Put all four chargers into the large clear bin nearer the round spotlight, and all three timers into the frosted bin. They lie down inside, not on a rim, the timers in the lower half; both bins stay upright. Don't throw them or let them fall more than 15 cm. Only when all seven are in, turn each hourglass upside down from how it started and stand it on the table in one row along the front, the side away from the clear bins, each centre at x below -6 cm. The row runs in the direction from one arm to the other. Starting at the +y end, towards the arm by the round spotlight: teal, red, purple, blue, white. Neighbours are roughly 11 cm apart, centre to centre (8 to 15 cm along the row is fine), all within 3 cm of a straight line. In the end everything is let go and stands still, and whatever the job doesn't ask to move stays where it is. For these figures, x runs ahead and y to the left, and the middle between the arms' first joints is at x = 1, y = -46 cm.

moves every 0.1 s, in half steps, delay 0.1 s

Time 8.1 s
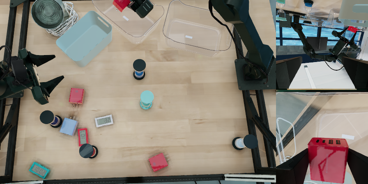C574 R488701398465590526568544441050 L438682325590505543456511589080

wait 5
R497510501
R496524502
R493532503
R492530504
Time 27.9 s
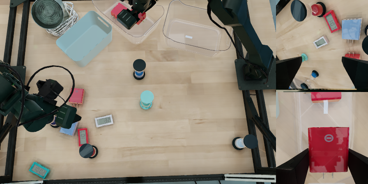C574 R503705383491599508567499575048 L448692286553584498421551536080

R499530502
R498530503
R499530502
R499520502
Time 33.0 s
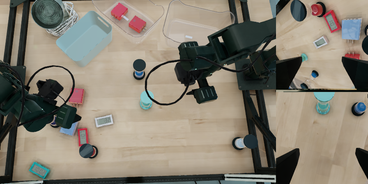C574 R538685312467594491474500597079 L448692286553585498421550536080

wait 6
L502506494497496505500
L506520480490488515500
L512540465480474530500
L512558453472462542500
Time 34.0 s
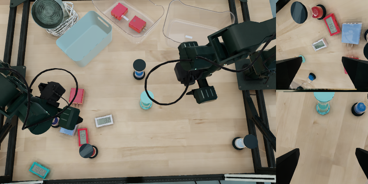C574 R537685312467594491474500597079 L449695283548588497416546529080

L512568446469454549500
L511574447472450553500
L508572452477452552500
L505560465483460544500
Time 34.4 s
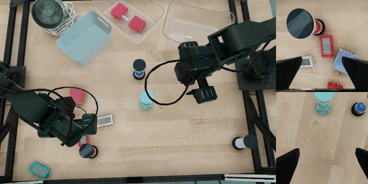C574 R537685312467594491474500597079 L451709273518598490402517492080

L503538478489474527500
L500518493498488511500
L501504498
hold
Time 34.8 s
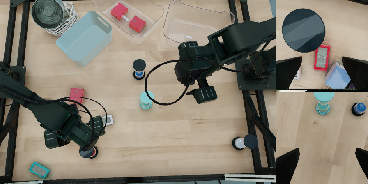C574 R537685312467594491474500597079 L451715269504599485403501476080

hold
hold
hold
L501512498500500500484
L502524497500500500484
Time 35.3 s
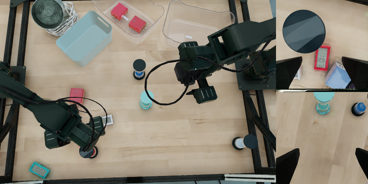C574 R537685312467594491474500597079 L452715269505599486403501476077

L499532497499500502491
L499530497
L501530496
L501528496
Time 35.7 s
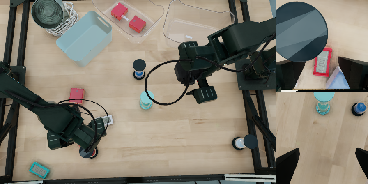C574 R537685312467594491474500597079 L452721268504599486403501476065

L499520497
L500510500
L499504502502500501460
L498502499502500501460
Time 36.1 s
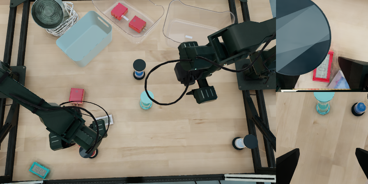C574 R537685312467594491474500597079 L452724268504599486403501476059

L500500500500500500460
L500500500500500500467
L497502501500500500467
L500500500500500500467
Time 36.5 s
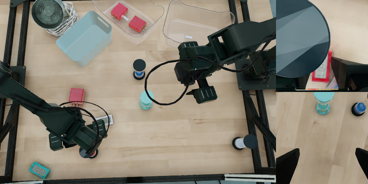C574 R537685312467594491474500597079 L452724268504599486403500476034

L500492507
L501480513
L500474514
L502472516
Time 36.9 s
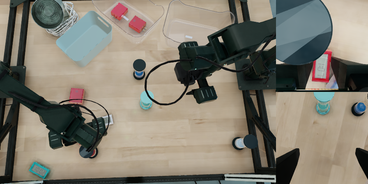C574 R537685312467594491474500597079 L452723269504599486403500475034

L504472515
L502472516
L503472514
L501478510
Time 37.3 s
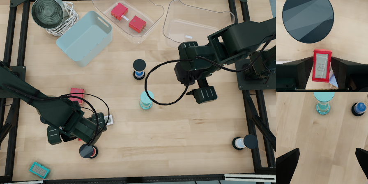C574 R537685312467594491474500597079 L452717273504599486403500475034

L503486507
L501488506
L501490503
L502494501
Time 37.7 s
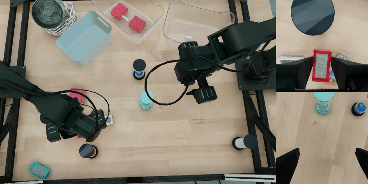C574 R537685312467594491474500597079 L452714274504599486403500475034

hold
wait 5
L507498507501498498490
L521494526503496499490
L540488556506494499490
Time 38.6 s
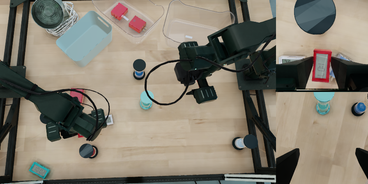C574 R537685312467594491474500597079 L453713275504599486403501474034

L554480585506492499490
L561476613508488498490
L561468639510486499490
L552468660512486501490
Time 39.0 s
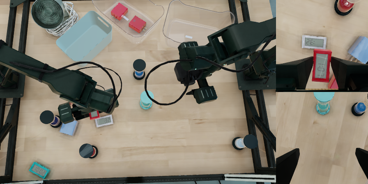C574 R537685312467594491474500597079 L464709294506599490405502468034

L539464675509486501490
L520462682509486504490
L500462683508484506490
L482464674508486506490
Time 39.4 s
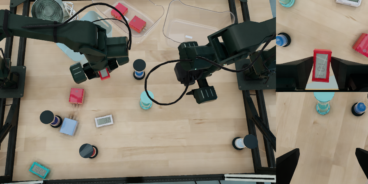C574 R537685312467594491474500597079 L471702329505600497409503458034

L466466658506488506490
L458470638506488506490
L457474611504490505490
L463482581502494504490
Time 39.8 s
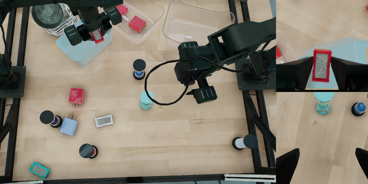C574 R537685312467594491474500597079 L464695359501600501413501450034

L476490547
L491496518
hold
hold
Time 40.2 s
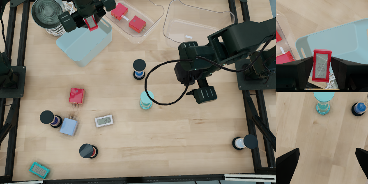C574 R537685312467594491474500597079 L460693368500600501414501449034

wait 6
L502512501
L500526500
L500532500
L500530500
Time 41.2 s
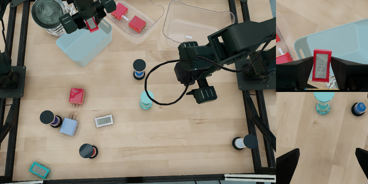C574 R537685312467594491474500597079 L460696368500600501414500449034

L502530501
L502530501
L500532500
L499528502
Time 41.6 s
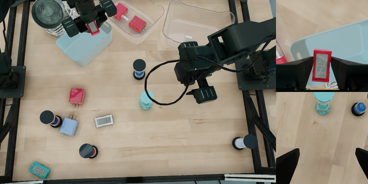C574 R537685312467594491474500597079 L460701368500600501414500449034

L500528500
L501528498
L503530499
L502530501
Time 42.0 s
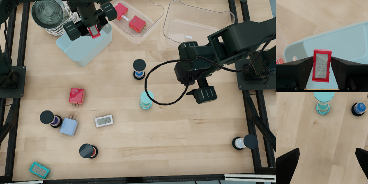C574 R537685312467594491474500597079 L460707368500600501414500449034

L500530500
L500524500
L501516498
L500510500
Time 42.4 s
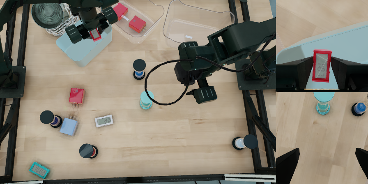C574 R537685312467594491474500597079 L460713368500600501414500449034

L500504500500498500514
L499502502500498500513
L500500500500500500512
hold
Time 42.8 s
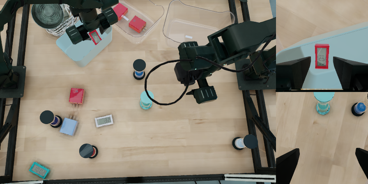C574 R537685312467594491474500597079 L460714368500600501414500449045

hold
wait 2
L497490493
L496480488
L496474485
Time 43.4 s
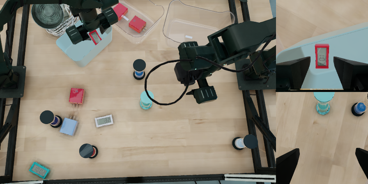C574 R537685312467594491474500597079 L460713367500600502414501449046

L496474485
L496474485
L496474485
L496474485
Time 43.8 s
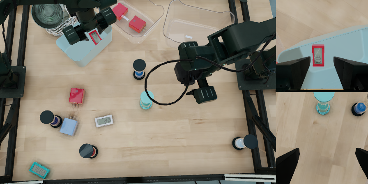C574 R537685312467594491474500597079 L459708364500600501414500449046

L496478488
L496478485
L496474485
L495474487
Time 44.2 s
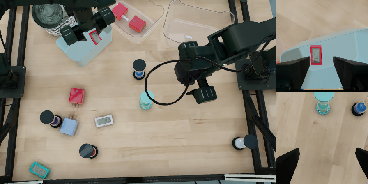C574 R537685312467594491474500597079 L458703361500600502414501449046

L496474485
L497474483
L496474485
L496474485
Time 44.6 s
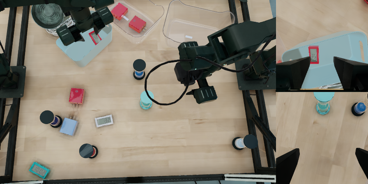C574 R537685312467594491474500597079 L457698358500600502414500449046

L496476488
L496478488500498500533
L495476487500500500533
L496474485500500500521
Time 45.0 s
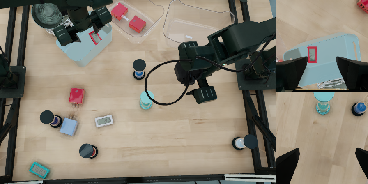C574 R537685312467594491474500597079 L457693356500600502414501449067

L498484492
L501496496
hold
hold
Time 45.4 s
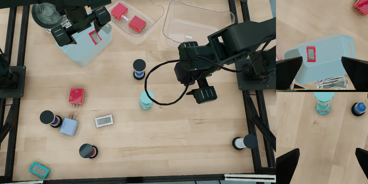C574 R537685312467594491474500597079 L456691354499600502414500449079

hold
L502506487498506499500
L505524450494520498500
L501544402488536497500
L489562365483552496500
L473570347482560495500
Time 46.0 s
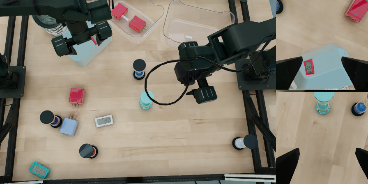C574 R537685312467594491475500597079 L456697341501600497407499464079

L453572351481560497500
L439566368482554498500
L442552400486544500500
L458532440490528501500
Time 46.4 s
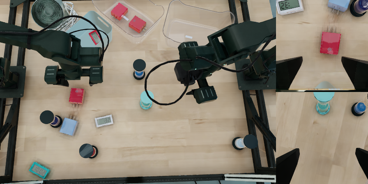C574 R537685312467594491475500597079 L448709316500599485400500498079

L482512476496512499500
L496504495
hold
hold
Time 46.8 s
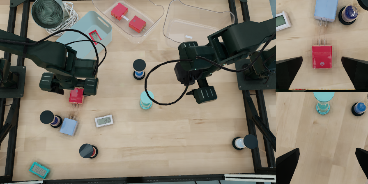C574 R537685312467594491475500597079 L443713308498598481401500511079

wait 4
L498510499
L499524497
L501530496
L499530497
L499530497
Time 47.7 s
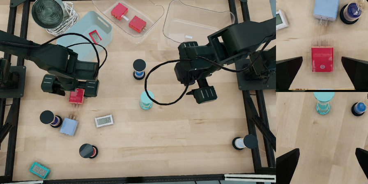C574 R537685312467594491475500597079 L443717308498598481401500511079

L499530497
L501528496
L501518498
L502510501
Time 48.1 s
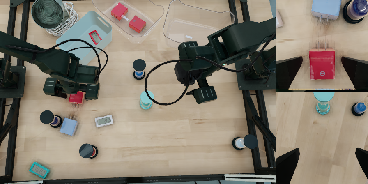C574 R537685312467594491475500597079 L443723307498598481401500511079

L502504501500500500460
L500502500500500500460
L500498500499500497460
L500500500500500500460
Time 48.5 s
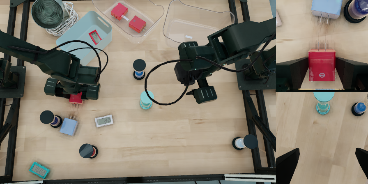C574 R537685312467594491475500597079 L443724307498598481401500511048

L500498500500500500460
L500498500500500500460
L502488501
L500476500
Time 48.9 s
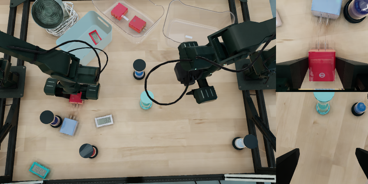C574 R537685312467594491475500597079 L443723307498598481401500511048

L501470498
L497470501
L500468500
L500468500
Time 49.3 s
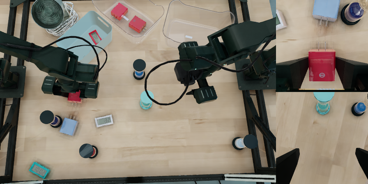C574 R537685312467594491475500597079 L443718307498598481401500511048

L499470502
L498472499
L500472500
L499472502
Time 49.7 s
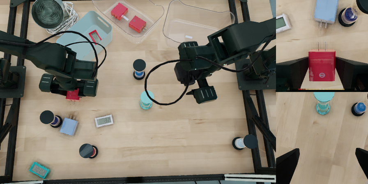C574 R537685312467594491475500597079 L443712307498598481401500511048

L500470500
L500470500
L498482499
L498494499
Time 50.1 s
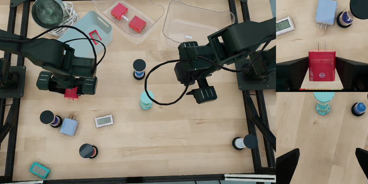C574 R537685312467594491475500597079 L443706307498598481401500511048

hold
hold
L507498504500496500490
L528492519501482498490
L556484535499466497490
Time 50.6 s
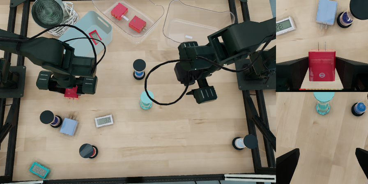C574 R537685312467594491475500597079 L444706308499598481400500509048

L582476557501450496490
L597470582499436494490
L608468609500424493490
L607468635498416492490
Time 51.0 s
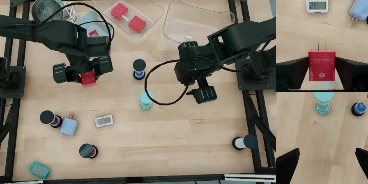C574 R537685312467594491475500597079 L461701321509598482404503472048

L600468656499412490490
L585472675498412489490
L566474684495412489490
L545478687495414489490
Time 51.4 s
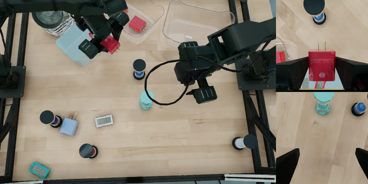C574 R537685312467594491475500597079 L478696348522597491432508427048

L524480680496420488490
L506484663498430489490
L496488639497442491490
L491492603497458493490
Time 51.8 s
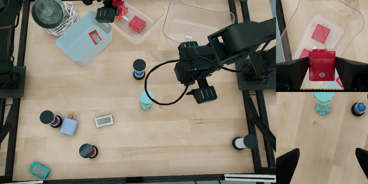C574 R537685312467594491475500597079 L484693384531595504483509402048

L493498560498476496490
L497498522499490497490
hold
hold
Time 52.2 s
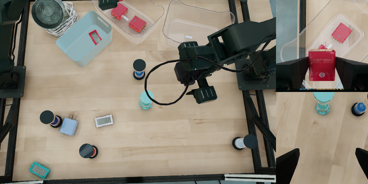C574 R537685312467594491475500597079 L483693398533594510503509400048

hold
hold
L503510499
L506520502
L506530502
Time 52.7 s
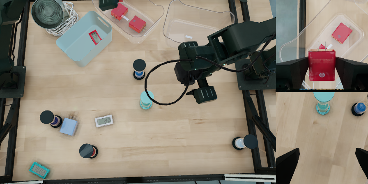C574 R537685312467594491475500597079 L483694398533594510503509400048

L506532502
L507530500
L506530502
L506530502
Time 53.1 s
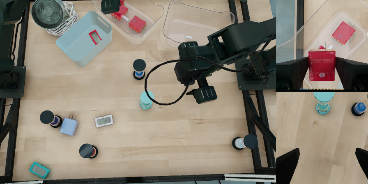C574 R537685312467594491475500597079 L484700398533594510503509400048

L504524501
L504524501
L507526500
L506530502
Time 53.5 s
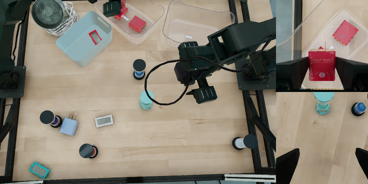C574 R537685312467594491475500597079 L485704399533594509503509400048

L507530500
L506522499
L502516501
L500508500
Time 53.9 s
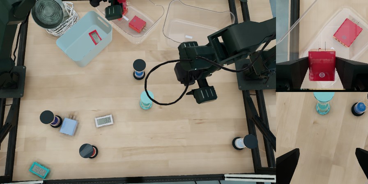C574 R537685312467594491475500597079 L486709399533594509503509400048

L500506500500500500516
L499502502500500500516
L498502499500500500514
hold
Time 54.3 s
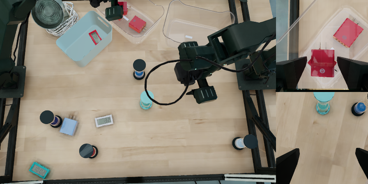C574 R537685312467594491475500597079 L486710399533594509503509400062

hold
hold
hold
L497494493
L496480488
